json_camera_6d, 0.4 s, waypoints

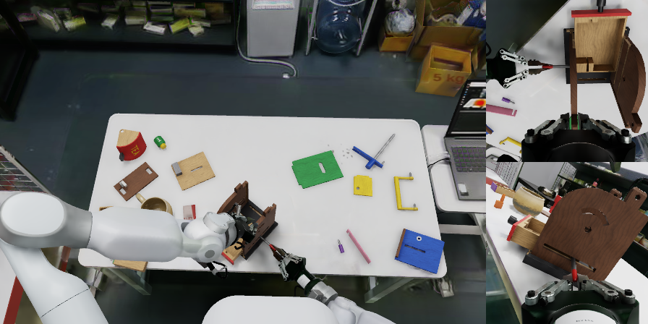R 96 274 1318, -63 -55 55, 57 -80 -15, 8. L 34 175 1178, 41 0 91, -73 -60 33, 13. Camera 1338, -2 -46 -89
{"right": {"position": [0.096, 0.274, 1.318], "rotation": [-0.529, -0.225, -0.818, 0.574, -0.805, -0.150], "gripper": 0.008}, "left": {"position": [0.034, 0.175, 1.178], "rotation": [-0.551, 0.798, 0.244, -0.728, -0.602, 0.327], "gripper": 0.013}}

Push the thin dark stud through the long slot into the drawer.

{"right": {"position": [0.088, 0.269, 1.321], "rotation": [-0.525, -0.224, -0.821, 0.575, -0.804, -0.149], "gripper": 0.000}, "left": {"position": [0.034, 0.175, 1.178], "rotation": [-0.552, 0.797, 0.244, -0.727, -0.604, 0.326], "gripper": 0.013}}
